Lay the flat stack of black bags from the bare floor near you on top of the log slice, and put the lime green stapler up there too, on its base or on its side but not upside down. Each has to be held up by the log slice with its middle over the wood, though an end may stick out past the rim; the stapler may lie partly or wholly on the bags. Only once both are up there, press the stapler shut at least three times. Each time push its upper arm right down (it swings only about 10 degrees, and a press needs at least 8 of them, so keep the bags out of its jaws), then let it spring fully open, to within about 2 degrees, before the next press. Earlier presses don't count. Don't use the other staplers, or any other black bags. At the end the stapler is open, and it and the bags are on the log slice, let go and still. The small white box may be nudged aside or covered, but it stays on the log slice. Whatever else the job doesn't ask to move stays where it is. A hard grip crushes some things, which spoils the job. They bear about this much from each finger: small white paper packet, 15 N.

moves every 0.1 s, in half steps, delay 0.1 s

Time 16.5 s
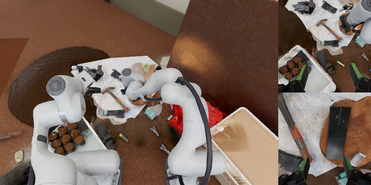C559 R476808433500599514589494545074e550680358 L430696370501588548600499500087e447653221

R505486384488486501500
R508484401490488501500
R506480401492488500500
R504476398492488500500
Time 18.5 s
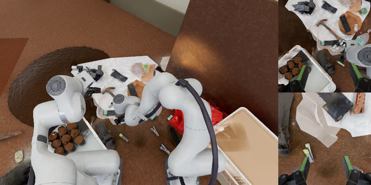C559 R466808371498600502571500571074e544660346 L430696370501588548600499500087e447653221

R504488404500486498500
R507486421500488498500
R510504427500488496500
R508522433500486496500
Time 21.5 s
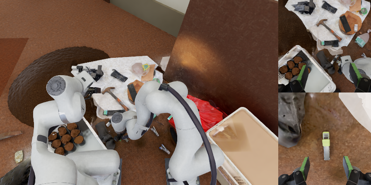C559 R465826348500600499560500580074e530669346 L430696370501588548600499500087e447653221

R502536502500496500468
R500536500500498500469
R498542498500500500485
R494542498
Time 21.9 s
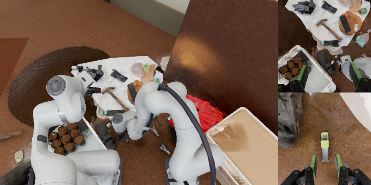C559 R465830348501600500558500581043e529672347 L430696370501588548600499500087e447653221

R494540500
R494528500
R494524500
R494520500
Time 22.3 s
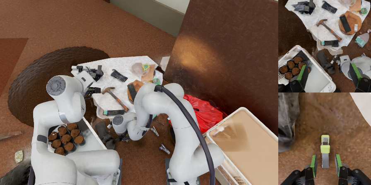C559 R465836348501600499557500582043e527676348 L430696370501588548600499500087e447653221

R494518500
R494518500
R494520498
R496520498
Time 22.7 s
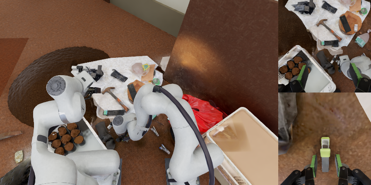C559 R465838348501600499557500582043e526679349 L430696370501588548600499500087e447653221

R496516498
R496508500
R494502500
R496500500
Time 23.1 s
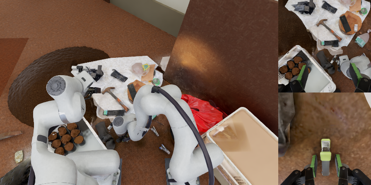C559 R465841348501600499557500582043e525681349 L430696370501588548600499500087e447653221

R496498500
R496498498
hold
hold
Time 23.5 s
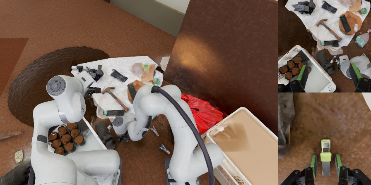C559 R465841348501600499558500581043e525681349 L430696370501588548600499500087e447653221

hold
hold
hold
hold
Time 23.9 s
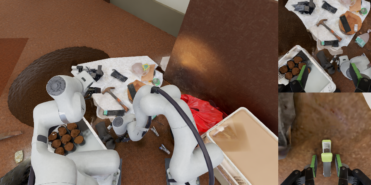C559 R465841348500600500559500581043e525681349 L430696370501588548600499500087e447653221

R502498502500500500460
R502498502500500500460
R502498502500500500460
R500498500500500500475
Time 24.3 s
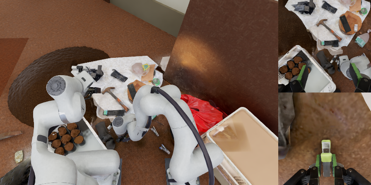C559 R465841348500600500559500581021e525681349 L430696370501588548600499500087e447653221

R500498500500500500484
R500498500500500500484
R500498500500500500484
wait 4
R500472500
R500448500
R502404504
R512366503500504500490
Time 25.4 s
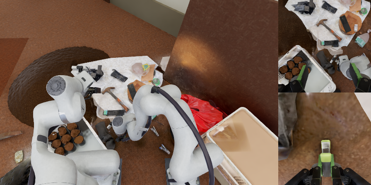C559 R463839349499600500559500581017e526679348 L430696370501588548600499500087e447653221

R531346520500510496490
R546342537502514494490
R557372555502514492490
R560408561502512492490
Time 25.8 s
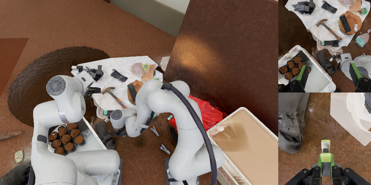C559 R461819355496600503564501577017e534666346 L430696370501588548600499500087e447653221

R558438563498512494490
R550464565496512494490
R544480568496512496490e528486498
R538488574496512496490e520496503
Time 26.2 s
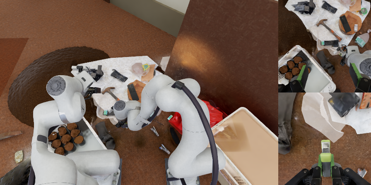C559 R468810367497600505570498572017e541658343 L430696370501588548600499500087e447653221

R525492553496508496490
R519492559498508496490
R520494567498508496490
R525496581498510498490
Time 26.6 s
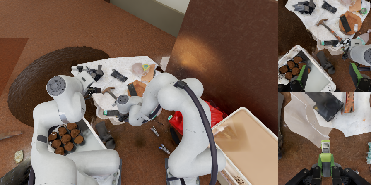C559 R471809377498600507574497567017e544658344 L430696370501588548600499500087e447653221

R520500561496508498490
R520506563496508498490
R518510565494510498490
R518514577494512498490
